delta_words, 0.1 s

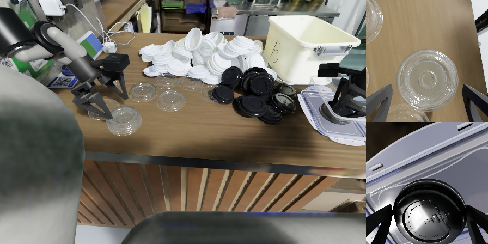R 439 341 384, -12 99 9, 54 0 84, 83. L -171 308 361, 48 87 -15, -23 -4 -97, 82. Base. Camera 373, 0 72 70, 100 -1 0

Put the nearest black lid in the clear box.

R left 1 tipaway 0 open 7 L right 0 tipaway 0 close 1 B500500500
